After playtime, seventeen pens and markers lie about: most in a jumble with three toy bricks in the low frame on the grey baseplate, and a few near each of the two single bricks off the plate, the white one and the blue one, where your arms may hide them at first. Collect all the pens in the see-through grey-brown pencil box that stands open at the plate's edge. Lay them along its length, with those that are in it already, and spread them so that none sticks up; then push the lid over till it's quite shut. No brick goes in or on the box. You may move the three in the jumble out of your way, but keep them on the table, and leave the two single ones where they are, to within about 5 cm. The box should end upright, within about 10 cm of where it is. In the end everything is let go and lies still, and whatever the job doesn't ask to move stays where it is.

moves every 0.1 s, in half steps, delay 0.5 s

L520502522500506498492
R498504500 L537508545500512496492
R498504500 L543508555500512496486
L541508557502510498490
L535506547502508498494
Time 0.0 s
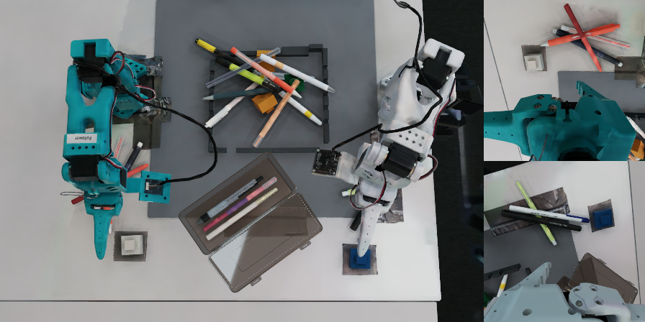C579 R534685272495599490526511596114 L443689270498600491503509600114

L533506547504508498490
L537508553504510498491
L523506536504506500494
L521504534504506500491
L529508544504512502492
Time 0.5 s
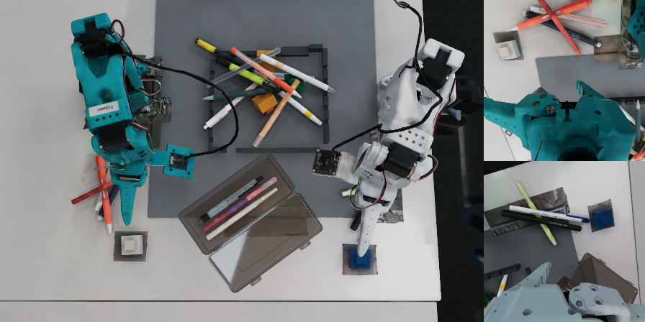C579 R534685272495599490526511596114 L453690281499600493511507599098

L535508549504510502486
L533506549504508502490
L531508549504508502486
L533510547502510504491
L535508547502508502486
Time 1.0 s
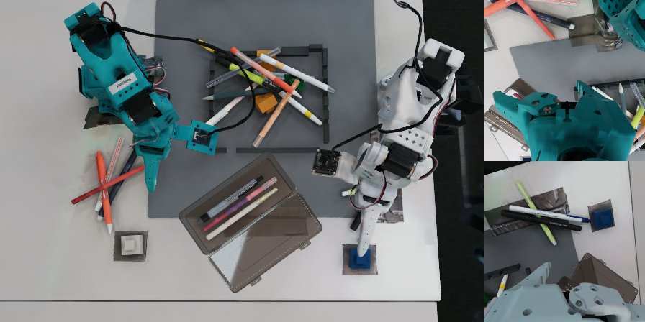C579 R534685272495599490526511596114 L462692293500600495519505598082

L539508547500508502490
L541508551500510504486
L543508555500512504491
L527506532500508502495
L525506532500510504491
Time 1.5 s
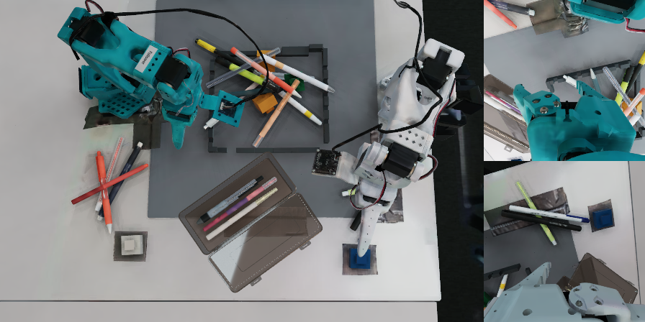C579 R534685272495599490526511596114 L470693305499600498526503596064

L535506543498516504491
L525506530498510504494
L520506526498512504490
L520506528498516506491
L514506520498510506495
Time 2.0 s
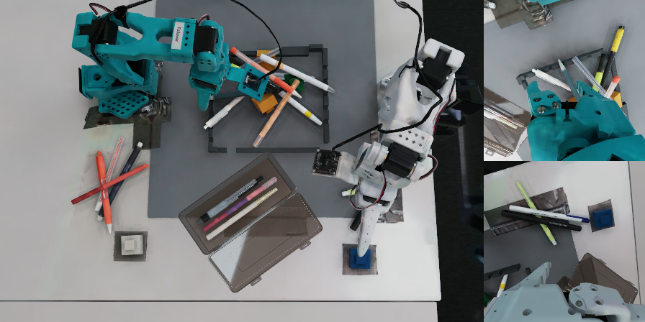C579 R534685272495599490526511596114 L478695317495600498534503594048

L512504516498512504491
L514504516498514504492
L512504514498512506494
L510504512498512504500
L508504510498512504500
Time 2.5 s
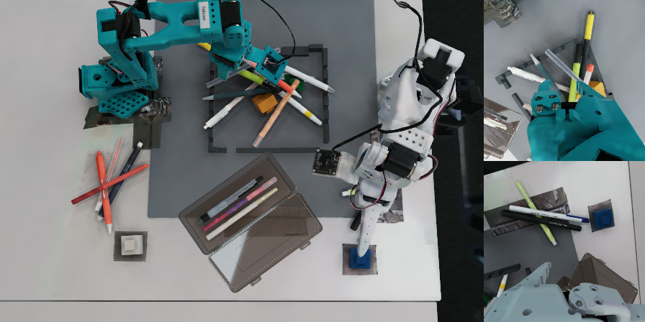C579 R534685272495599490526511596114 L485696325493600497544506590032

L508506510498512504500
L506504506498508502500
L506504506498510504500
L508504508496514504500
L506504506498510504500
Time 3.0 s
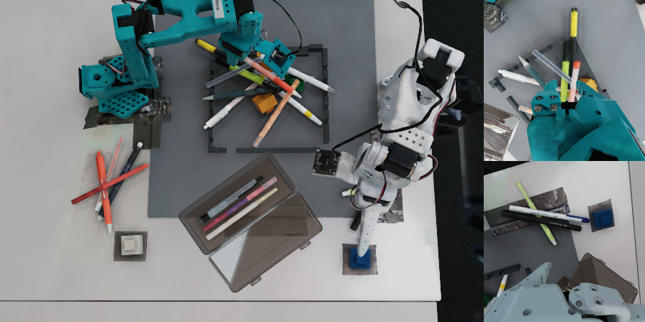C579 R534685272495599490526511596114 L488696329491600496551508586024

L502504502
hold
hold
hold
L500518498500504500500
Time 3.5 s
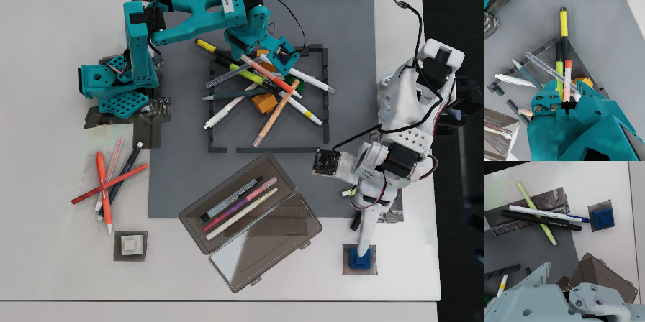C579 R534685272495599490526511596114 L490696331489599495557510582024

L500534496500502496500
L494536496
L494530496
L498514496500502500476
L498504496500502500476
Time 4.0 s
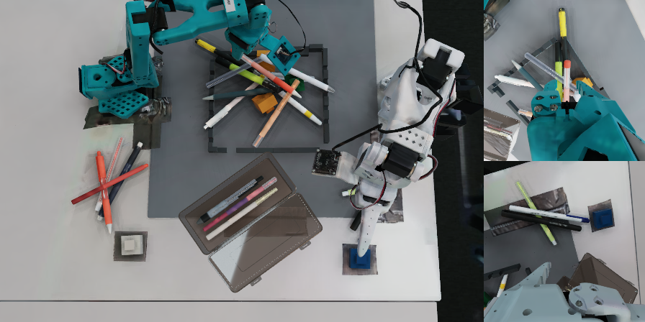C579 R534685272495599490526511596114 L490697331489599495558510581024

L498502498500502500488
L498500498500502500492
L500500498500502500493
L498502498500502500493
L498486498
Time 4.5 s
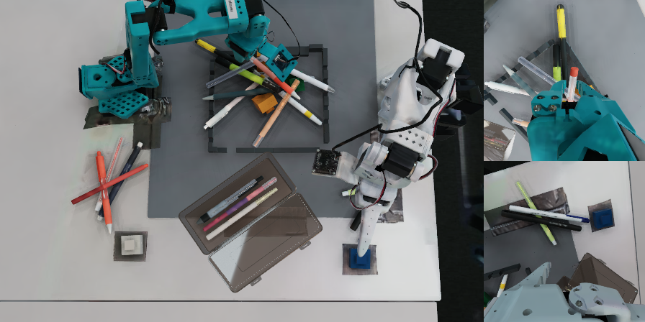C579 R534685272495599490526511596114 L489704331488599495558511581008

L498472498
L502456500
L506444502502500494493
L506464500502500494493
L506488500
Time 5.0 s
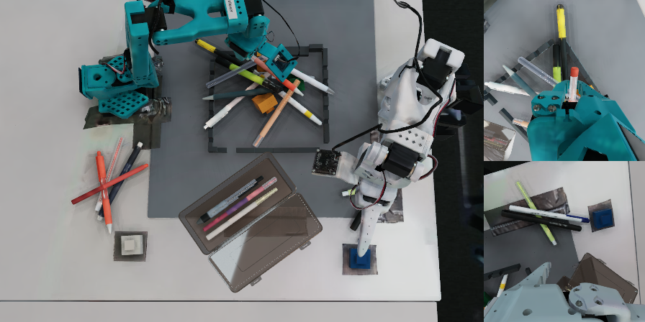C579 R534685272495599490526511596114 L489703331488599495558511581008

L502496500
L502496500
L502496500
L502496500
hold
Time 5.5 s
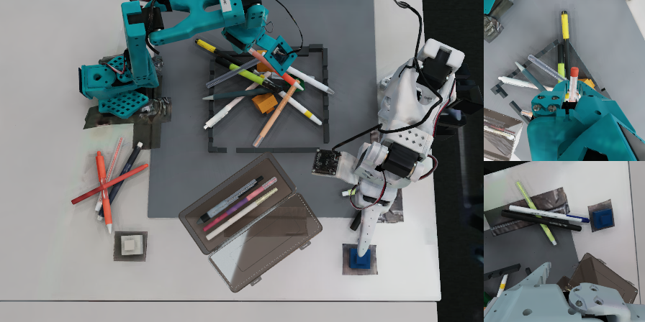C579 R534685272495599490526511596114 L488696331488599495558511581008

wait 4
L500502474504486496493
L497502448506470494493
L491504432506470496493
L489504430504470496493
L491502452502482498493
L493502454502482496493
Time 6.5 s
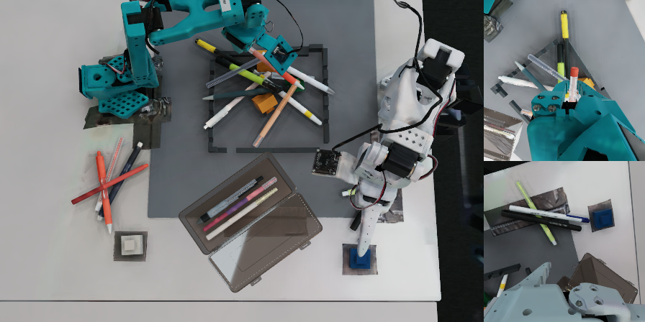C579 R534685272495599490526511596114 L489695330490599496556509582008

L491504438500470494493
L491504458500484498493
R492506526496502504488 L491502458500482498493
R479514552492504508488 L491504442498468496493
R477516564494504510481 L489504436496472496493
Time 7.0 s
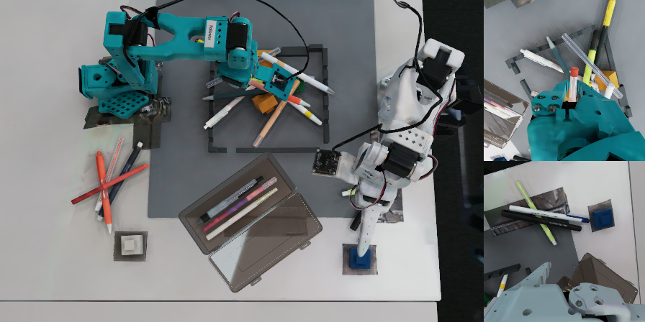C579 R534685272495599490526511596114 L488694314496600498530503595008

R477516566496506510487 L491504442496474498493
R483512548496506508493 L493506458496482498493
R483512548498506508487 L493506452496478498493
R479516560500504512488 L493504440494468500493
R479516562502506512481 L491504430492468500493
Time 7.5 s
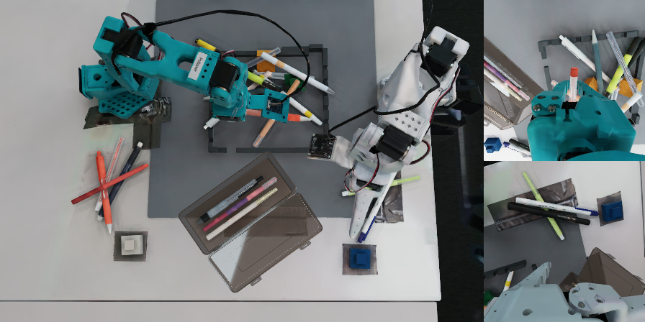C579 R532687279492599488527513595101 L486694301502600496509504600008

R479516560504506512487 L491506430490468500493
R479516558504506514481 L489506430492470502493
R481514556506508514487 L487506430492470506493
R489508532504506508492 L491506460496484504493
R492508530504506508487 L491512462498484504493
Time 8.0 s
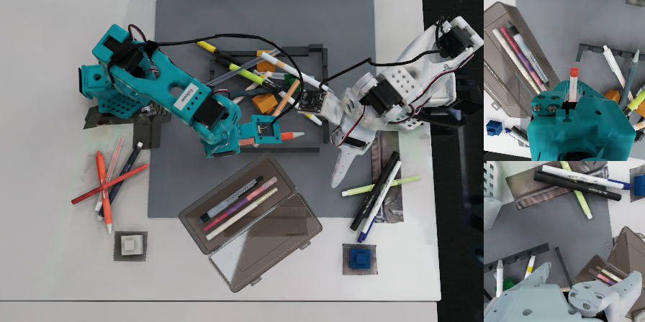C579 R526692295483598488529516594077 L484694285507599491479510597008

R485512544508506512488 L491514442494472506493
R489508534506506508493 L491514454496484506493
R492506528506506508487 L493534466496486504493
R487508534508506512488 L497554462494476504493
R494508528506506508492 L494548470496484504493
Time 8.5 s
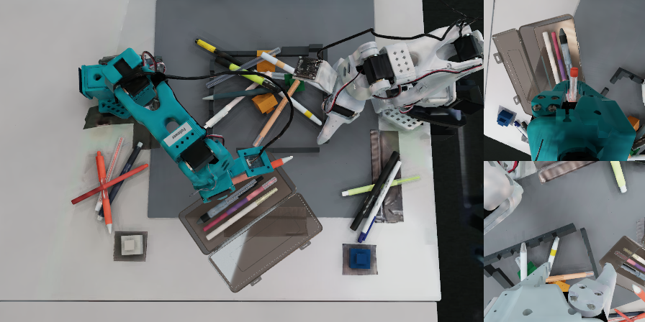C579 R522695307473596493532515594054 L483694270510598483456520588008

R494506524506506510487 L494554492504494504493
R490508528508508512488 L496564502
R492508528506508512493 L494550508508500506514
R494506524506506512500 L494522506506500504508
R496504518506506510500 L496510504502500502505
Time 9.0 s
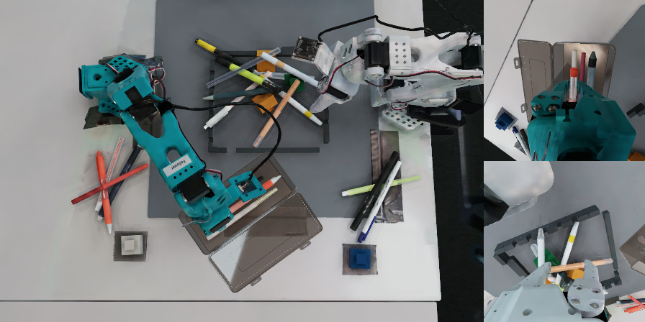C579 R520697315466594500535513593036 L482699259511597477442525578008

R496504516506506510500 L498510504
R498502510504502506500 L498490504
L498474504500498500500
L500476500
L500478500
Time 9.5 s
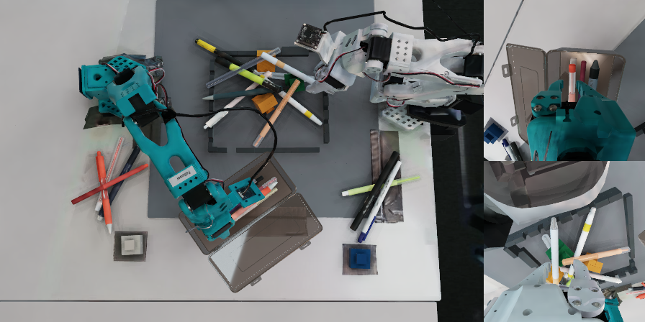C579 R518698321456590507540512591025 L482707258511597478441524577016

L498478500
L500476498496500498500
L500480498
L500482498
L500484498
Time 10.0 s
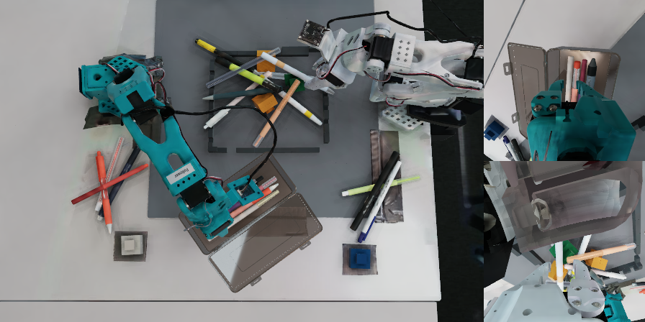C579 R517699322454588510541512591025 L481704259510597480441522577016

L500486500
L498488500
L500492498
hold
hold
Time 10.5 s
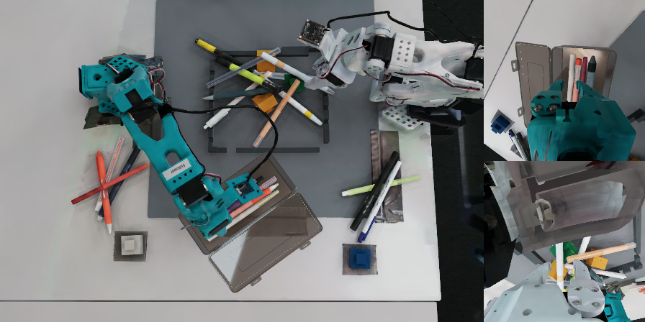C579 R517699322453588510541512591025 L481699259511597478441524577016

hold
hold
hold
hold
R508516498498502496500 L472496512498500500500
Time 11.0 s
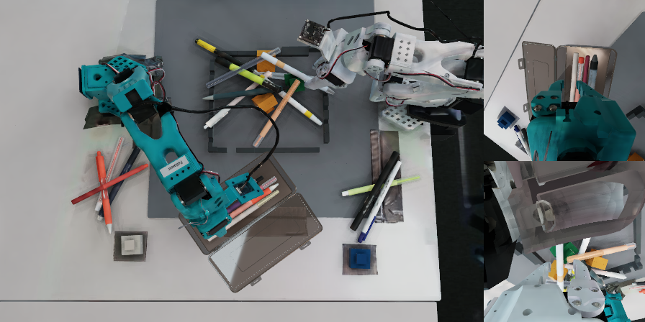C579 R517699322453588510541511591025 L481696259512596476441526577016

R514532498498502494500 L446488523496502502500
R508522498 L462486517
R498512500 L464492517
R494516502500500504500 L446500527498502504500
R496522502 L434498529
R496514500 L456498519498502502500
R500506500498500498475 L458498519498502504500
R502504500500500498475 L444498527498502504500
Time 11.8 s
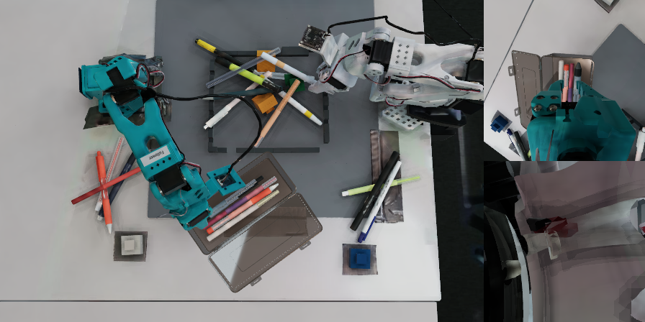C579 R518703322454589510541511591025 L472696263509597476441525577016

R502504500500500498487 L435498531498506506500
R502502500498500498491 L462498517
R502502500498500498491 L460504517498504504500
R502502500498500498491 L444510527500502508500
L458506521498504504500
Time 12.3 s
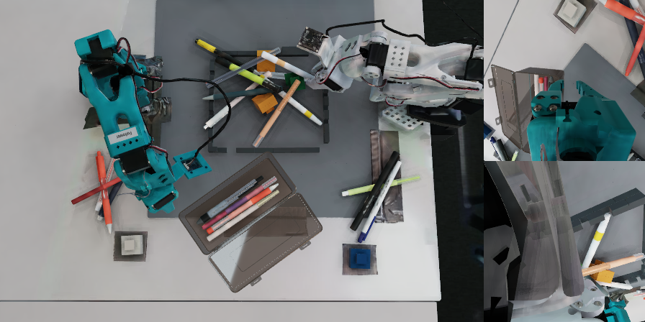C579 R517705323452587510541512591010 L458696269505597476441522578016

R502488500 L466510515498506504500
R500474500 L462516517500504504500
R496476500 L476512512
R494470500 L486510506500502502500
R498466500 L486512508
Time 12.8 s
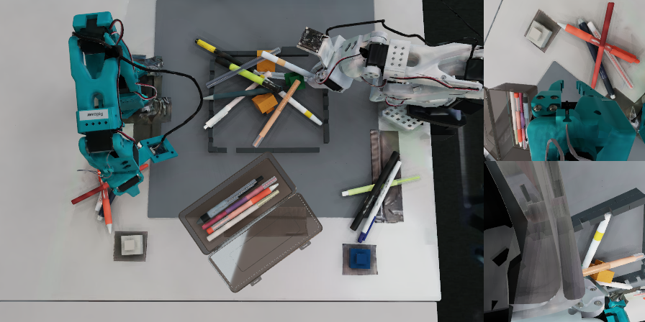C579 R517705323452587510541512591010 L445696275500597475443520579016

R494464500502500506491 L486514508500502502500
R496472500 L490510506
R496484500 L492510506
R496492500 L494512506500502500500
R496494500 L494512504
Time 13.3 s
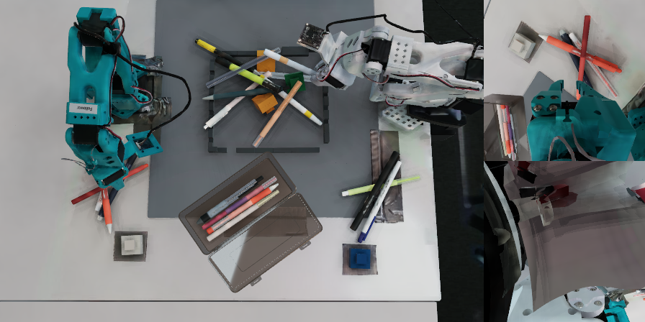C579 R518701322456589509541511590010 L439700277497597476443518580016

R496492500 L494508502
R496492500 L496510504502502500500
R496492500 L496514506
L496512506
L498508504
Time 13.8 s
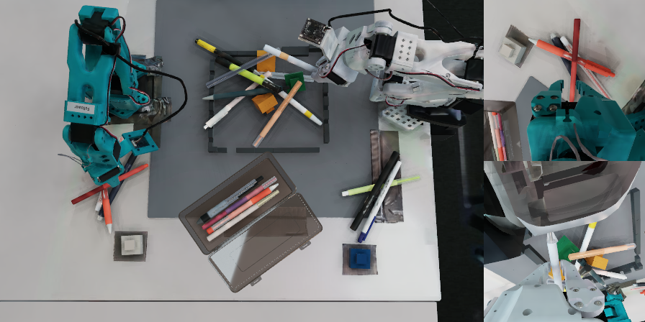C579 R518698322455589510541511590010 L437702278495597476444518581016

L500504502
hold
L500504502
L500504504
hold
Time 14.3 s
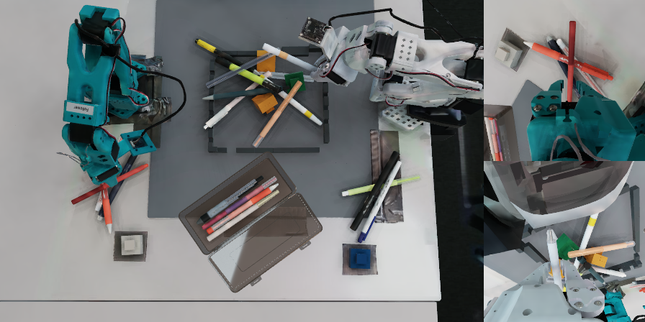C579 R518697322454588510541511591010 L436704278495597475445518582016

hold
hold
hold
R490492478496488498491 L500514498500502500506
R479480458494478496491 L498528496502502500506
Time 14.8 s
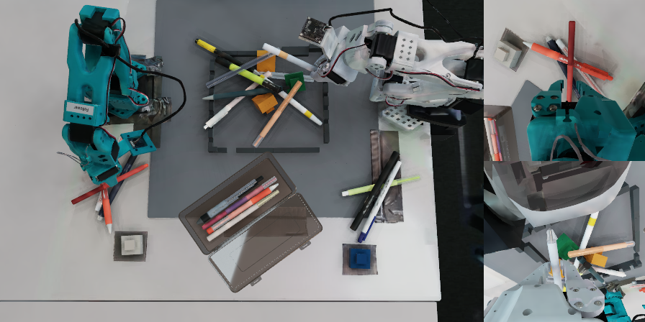C579 R518697322454588510541511591010 L436704279495597476445517582016

R471486444494470494491 L498532500
R467494439494468496491 L498526500
R479498460498480498491 L498516500
R479500462500478496491 L500508502502500500479
R469500447500470494491 L500502502502500500479
R469502439502464492491 L500502502502500500490
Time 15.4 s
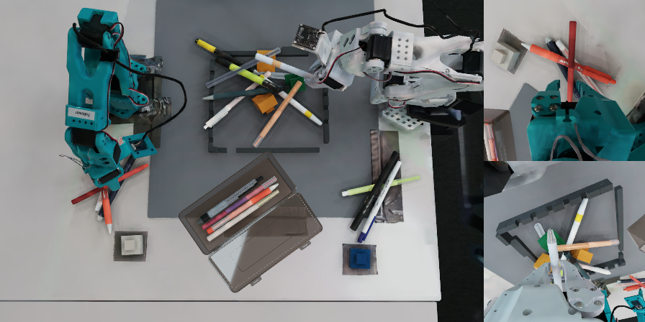C579 R515694317454589503531513594010 L435707278495597475445518582020

R469504437506462494491 L500502502502500500493
R471504440506462494491 L502486500502500500493
R473506442508462492491 L500470500500500500493
R471506442508464492491 L500456498
R471506440510464494491 L500440492492500502493
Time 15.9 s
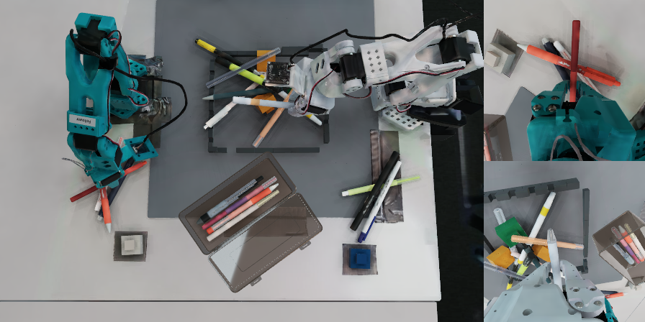C579 R507693304459591491507513599010 L435710277495597476446518582008

R469508437508464496491 L498462492494500502493
R469512437508464496491 L498484492494500502493
R483512462506478496491 L500494496
R487530470506480498491 L500494494
R483550464508472498491 L498494496
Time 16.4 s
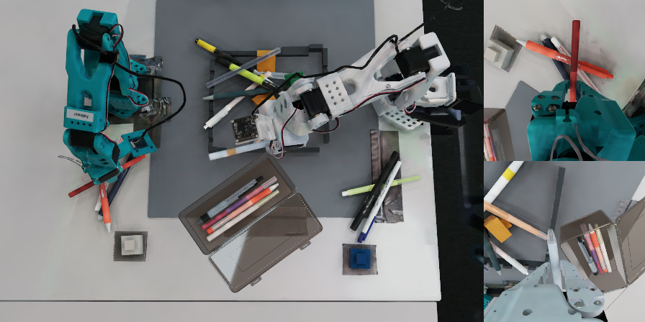C579 R498693288467593484476508597010 L435705279495598481446514583008

R488542472506478496491 L498494494
R496544488502492498491 L500496496
R498548496
R506542500
R504518500502498498514
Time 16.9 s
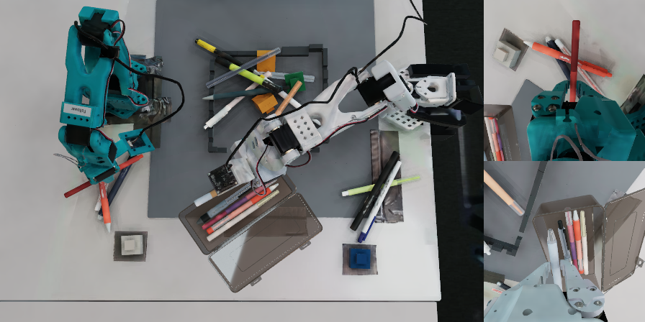C579 R492697276473595483453502588010 L435702279495598479446515583008

R502506498500498500506
R504504500
R504506500
hold
hold
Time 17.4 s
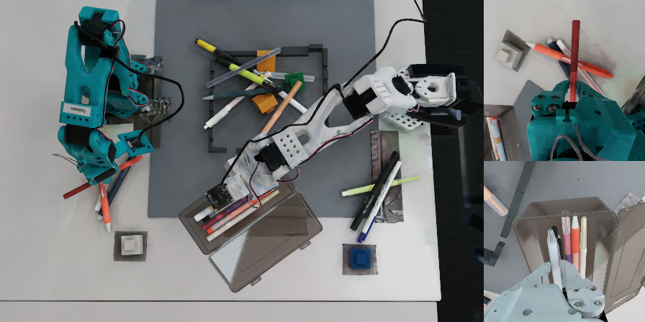C579 R490706274474595483448501586010 L435702278495597478446516583008

hold
hold
hold
R500486500
R502472500
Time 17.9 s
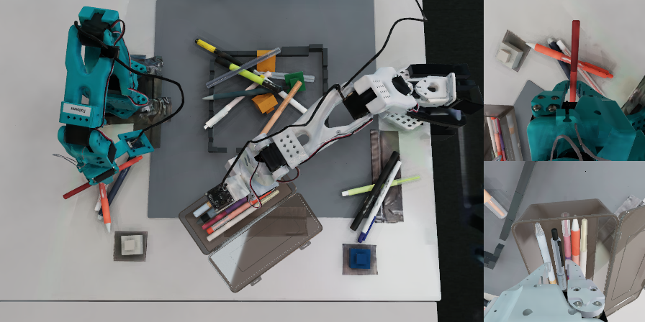C579 R490707274474595483448501586015 L435702278495597478446516583008

R500478500
R498478498
R498476498
R498478498
R498480500
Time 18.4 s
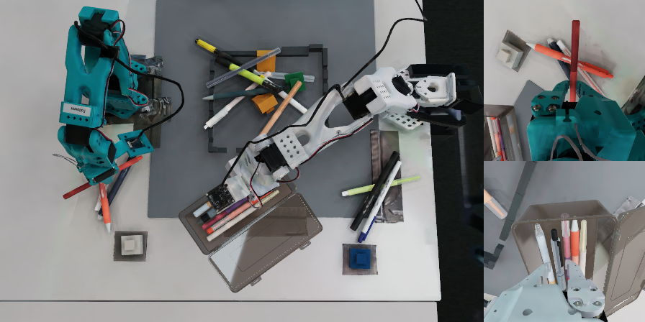C579 R491706274476596484448501585015 L435702278495597478446516583008

R498480500500500500500
R498480498
R498484500
R500492500
hold
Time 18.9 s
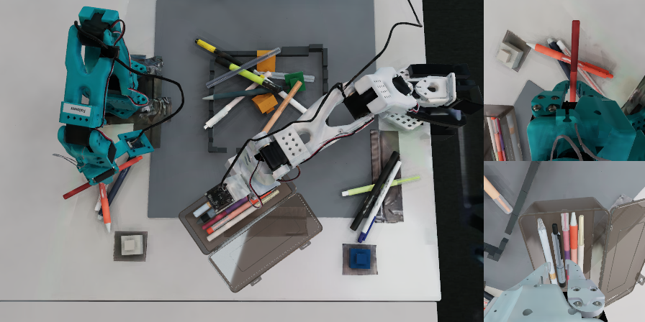C579 R491703274476596484448501585015 L435702278495597478446516582008

hold
hold
R500500530504502498500 L526484496498500496493
R499496560506506498500 L552470491496500492493
R497494546502508500500 L536478491496496496493
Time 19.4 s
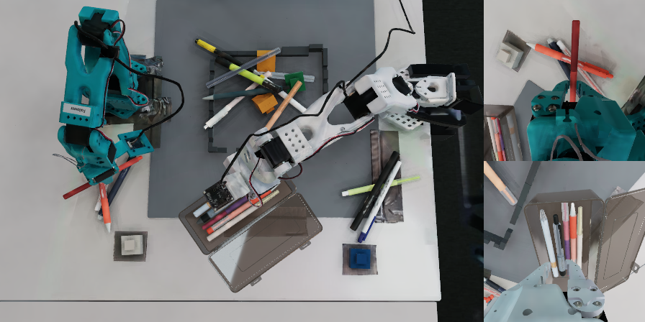C579 R490697274474595483447501585015 L435702278495597478446516582008

R499492544502506502500 L534492495500496496493
R505498562506502500500 L548498493502498494493
R503494574506506500500 L556498491502496492493
R505494574506508498500 L558502491504496492493
R507496574506508496500 L562504491504496494493
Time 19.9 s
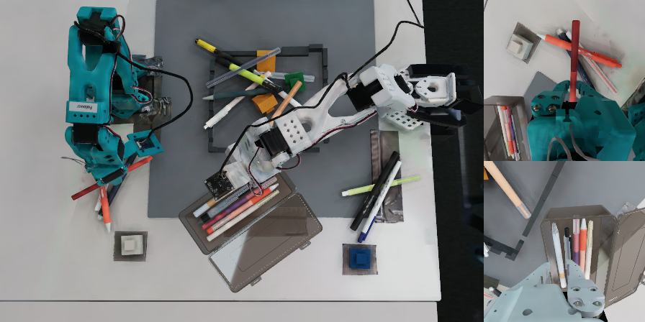C579 R491699280477596487448499586015 L440698277497597476447519582008

R505496574506506496500 L564504489502496494493
R507498568506506494504 L568504489504496494493
R509498564506508494500 L570506489504496494493
R509496562504506494500 L572506491504496496493
R505498538502504496500 L544506497
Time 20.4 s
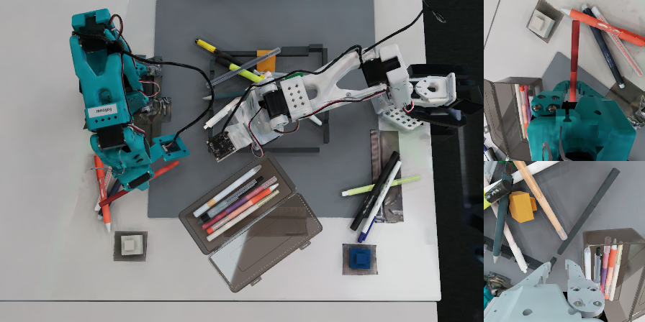C579 R493698298479598494451495587015 L455696275505597476446523581008

R502498530502504496500 L542506495504498498493
R503498538502504494500 L560506491504498498493
R501498544502506494500 L572508491504496498493
R502502528500506496500 L544510495
R502500524500506496500 L540522497504500500493
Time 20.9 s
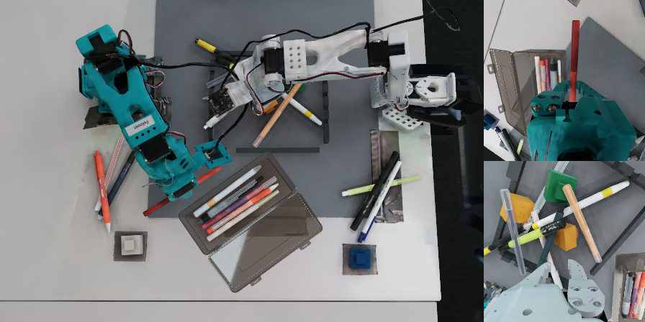C579 R494698312483599499453493588019 L470696272510597477445525580008

R504498528500504494500 L554532493504500500493
R503500532500506492500 L562538493504498500493
R503500532500506492500 L536552497
R503502532498506490500 L510566502
R504500530498506490500 L498546504504500502514
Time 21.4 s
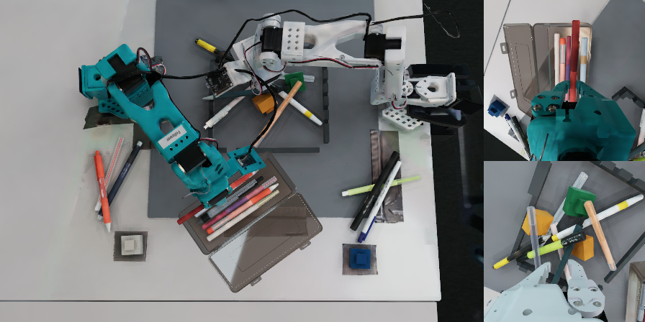C579 R495697320487599501455493589019 L484697269514596478445526579008

R504500526498506490500 L496522508504500504506
R502500520498506492500 L500508506
R502502518498506492500 L498510506
R502500512 L498492504
R502500506 L498478506
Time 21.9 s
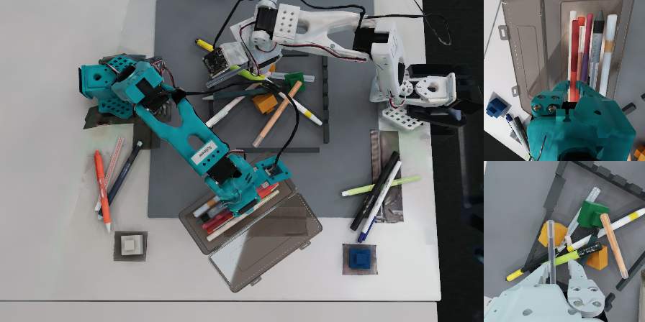C579 R495697327495600501457497590019 L493707267516596479444526579009

L502478502
L504476498
L502478500
L502480500
L502482500
